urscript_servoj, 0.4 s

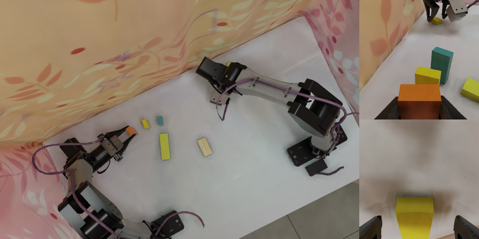R joints 31 117 75 -44 18 -103, 350 -161 26, 21 -24 -95, 73 69 -1, 60. L joints 14 120 56 -34 78 98, 329 223 73, 21 -96 -20, -98 -21 0, 28. Camera 221 89 1227, 6 -3 -100, -47 -88 0
servoj([0.5440, 2.0462, 1.3090, -0.7730, 0.3180, -1.7948]) # right
rq_move(85) # right
servoj([0.2427, 2.0869, 0.9768, -0.5957, 1.3600, 1.7047]) # left
rq_move(175) # left

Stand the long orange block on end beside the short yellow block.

servoj([0.5324, 2.0530, 1.2815, -0.7375, 0.3169, -1.7893]) # right
rq_move(84) # right
servoj([0.2407, 2.0960, 0.9859, -0.6254, 1.3565, 1.7281]) # left
rq_move(210) # left
